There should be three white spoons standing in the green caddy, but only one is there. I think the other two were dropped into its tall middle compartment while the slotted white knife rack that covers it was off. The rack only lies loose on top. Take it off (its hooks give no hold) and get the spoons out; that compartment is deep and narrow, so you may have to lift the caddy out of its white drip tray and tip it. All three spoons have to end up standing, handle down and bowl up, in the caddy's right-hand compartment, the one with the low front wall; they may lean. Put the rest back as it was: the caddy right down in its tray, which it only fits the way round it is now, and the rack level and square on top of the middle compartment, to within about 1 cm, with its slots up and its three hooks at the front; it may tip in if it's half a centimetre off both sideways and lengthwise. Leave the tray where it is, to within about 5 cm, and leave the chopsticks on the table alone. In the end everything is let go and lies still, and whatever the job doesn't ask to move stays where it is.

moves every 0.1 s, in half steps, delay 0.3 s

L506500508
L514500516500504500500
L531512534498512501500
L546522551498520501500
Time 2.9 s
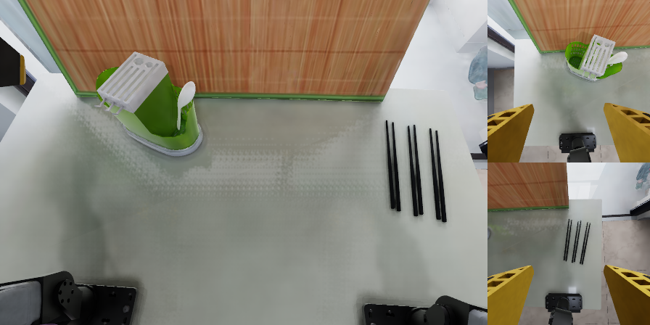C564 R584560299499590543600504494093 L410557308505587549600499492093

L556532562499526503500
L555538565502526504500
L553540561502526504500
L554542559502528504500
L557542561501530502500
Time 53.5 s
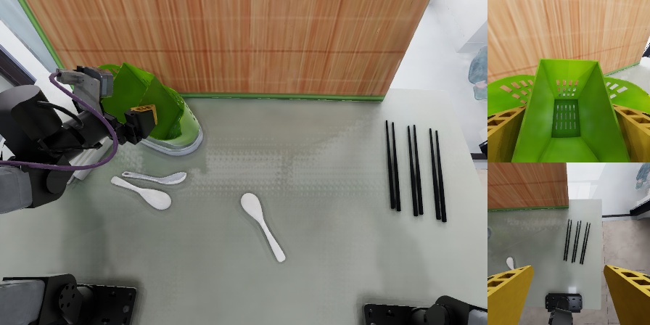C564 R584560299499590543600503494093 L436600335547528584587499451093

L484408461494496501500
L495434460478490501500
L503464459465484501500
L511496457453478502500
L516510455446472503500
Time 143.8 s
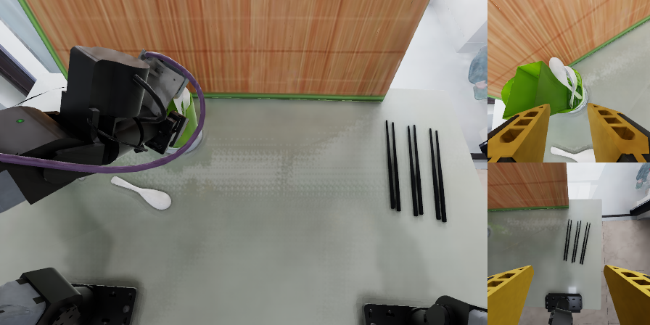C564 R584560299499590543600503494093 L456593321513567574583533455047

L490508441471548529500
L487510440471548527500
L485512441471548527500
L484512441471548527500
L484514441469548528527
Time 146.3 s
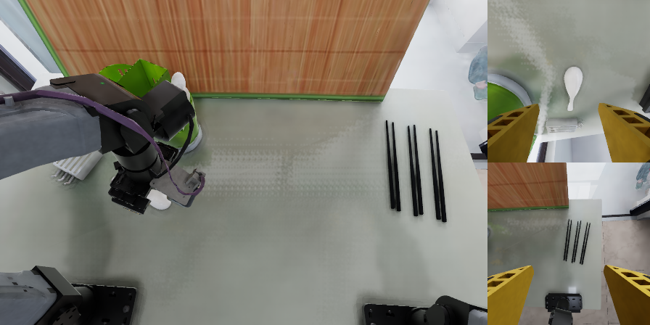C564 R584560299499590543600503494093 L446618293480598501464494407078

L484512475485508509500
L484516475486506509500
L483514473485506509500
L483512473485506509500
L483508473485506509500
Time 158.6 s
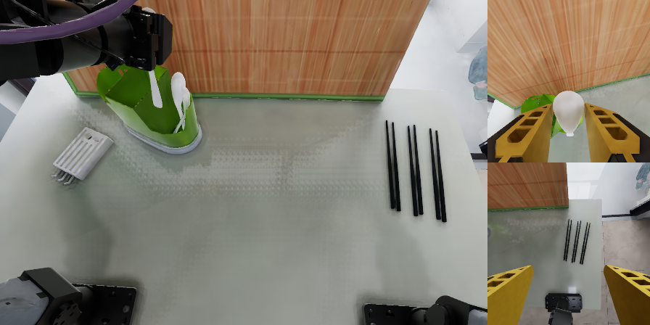C564 R584560299499590543600503494093 L458560333515554583596510475038

L507458514518496487490
L507456514518496487490
L506458513518496487490
L506458513518498487490
L506460513516498488490
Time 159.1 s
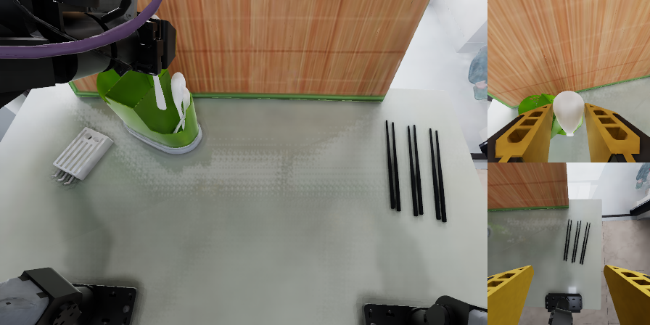C564 R584560299499590543600503494093 L459563334515553583597510477038

L505460511516498488490
L505458511516498488490
L505458511516498488490
L505458511516498488490
L505458511516498488490
L505458511516498488490
L504462509515498489490
L503468507513498490490
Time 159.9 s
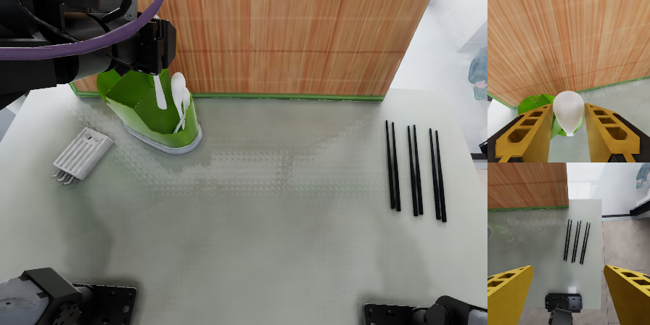C564 R584560299499590543600503494093 L459562334515553584597509477038

L500474504510498493490
L498478501506498495490
L497482499505498497490
L497482499505498497490
L497482499505500497490
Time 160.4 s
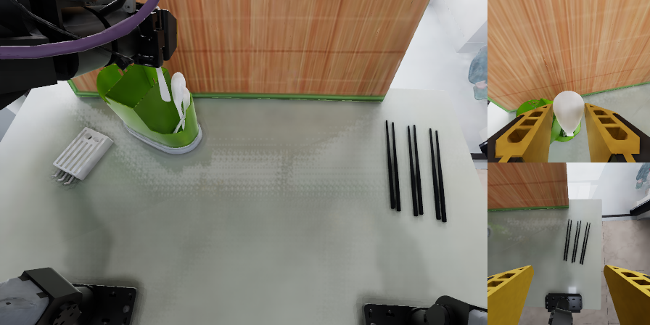C564 R584560299499590543600503494093 L460560336516548586597507478038

L497484499505500497490
L499484498505500497490
L499482498505500497490
L499484498
L499484498
L499484498
L499484498
L499484498
L498490496508500494490
L496496495512500492490
L494506492519502489490
L494508492525502486490
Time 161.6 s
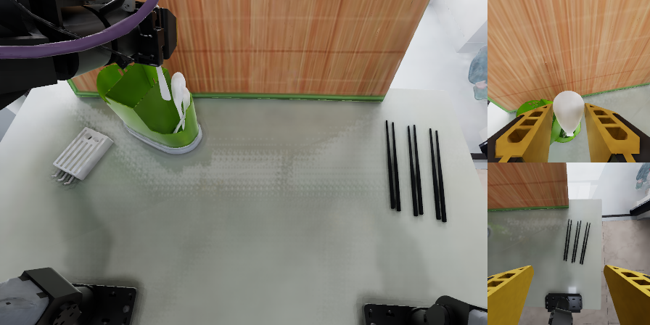C564 R584560299499590543600503494093 L459559336516547587597507479038

L497506493530504484490
L499498498532504483490
L500492500532504483490
L500490500528506485490
L501492497525506486490
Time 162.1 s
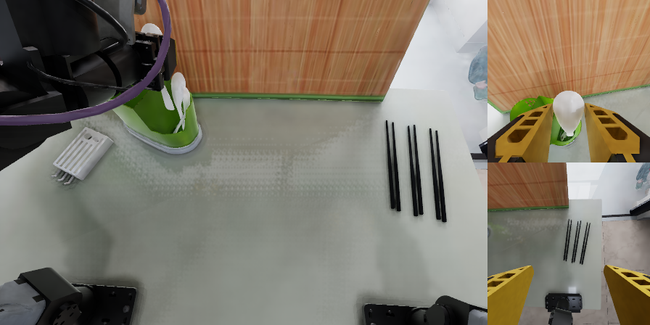C564 R584560299499590543600503494093 L458567333518540590598504479038

L503496496520506491490
L500498496514506493490
L500500496509506496490
L500498496508506498490
L501494497506506499490
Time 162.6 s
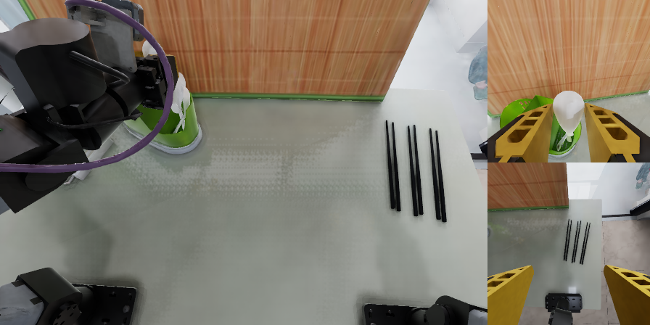C564 R584560299499590543600503494093 L457571332520528594598499479038

L501498497504506500490
L501502497503506501490
L500508496
L499510494
L500504496
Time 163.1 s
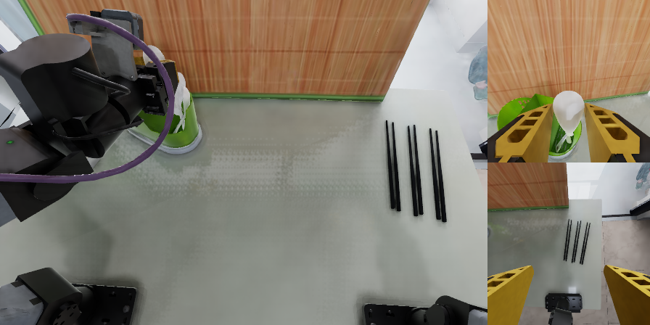C564 R584560299499590543600503494093 L457573331521526594598499479038

L501496497
L502490499503506501490
L502490499503506501490
L504492498
L503492501
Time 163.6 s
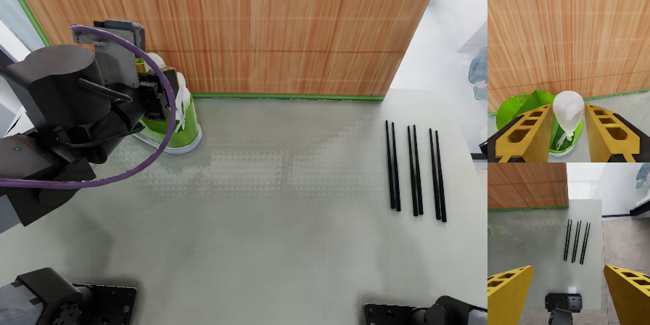C564 R584560299499590543600503494093 L456576330520527594598499479038

L503492501
L504492500
L504494500
L502492499
L503492501
L504492500
L504492500
L504492500
L502492499
L504494500
L502492499
L502494499
L500494500
L500494500
L500494500
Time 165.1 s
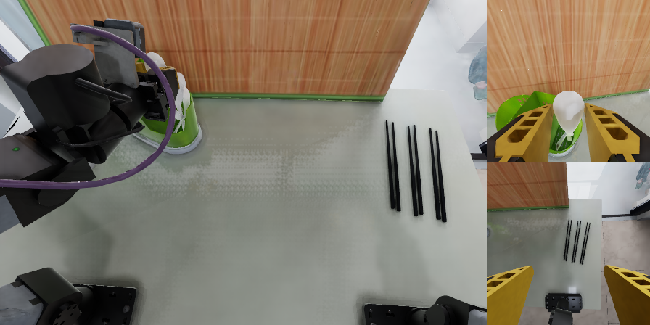C564 R584560299499590543600503494093 L456575330521526594598499478038

L500494500
L500494500
L500494500
L500494500
L503496501
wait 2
L502510504498500501490
L503520505495500503490
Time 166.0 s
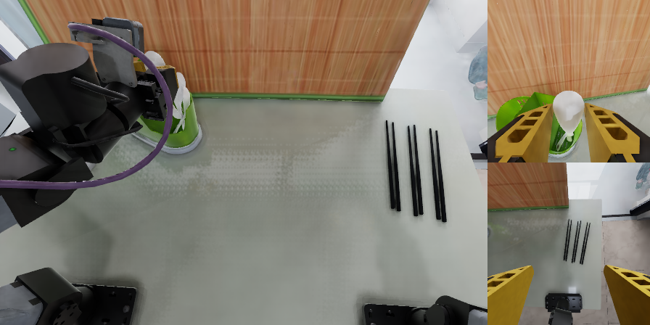C564 R584560299499590543600503494093 L456575330523526594597499477038

L504538509491500504490
L508554512486500509490
L509568515483500510490
L509574515481500511490
L509568514483500510490
L508564512485500509490
L506556513486500509490
L508552512486500509490
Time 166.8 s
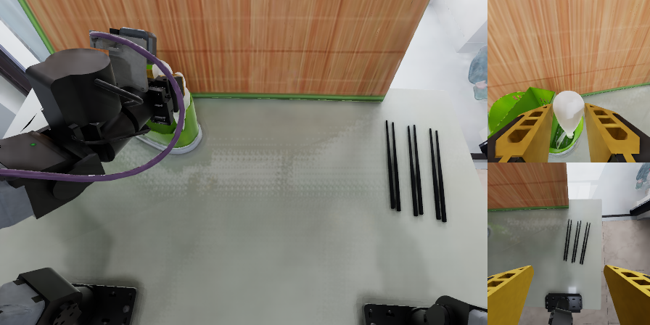C564 R584560299499590543600503494093 L457582332522533592597502477038

L505548511488500508490
L505544511488500508490
L506540513489500505490
L506540513489498505490
L506534513491498504490
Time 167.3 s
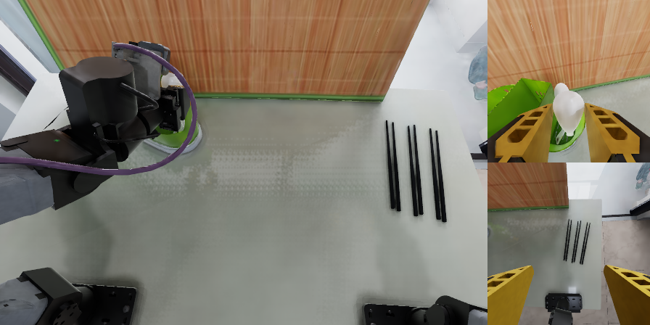C564 R584560299499590543600503494093 L458590333520540589597504476038

L506526513493498503490
L505514511
L505508511
L505506511
L505506511
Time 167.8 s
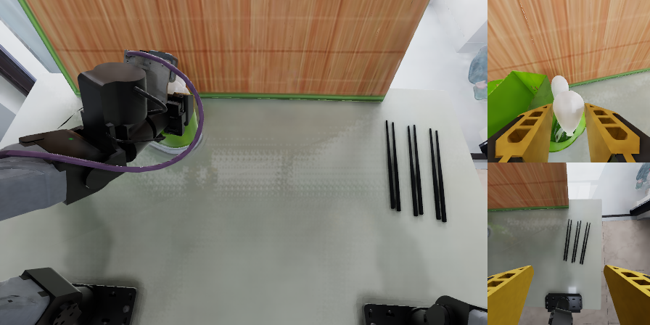C564 R584560299499590543600503494093 L459595334519545587597506476038

L505506511
L505506511
L505506511
L504504509498498501514
L503498505500500500511
L501498502500500500509
hold
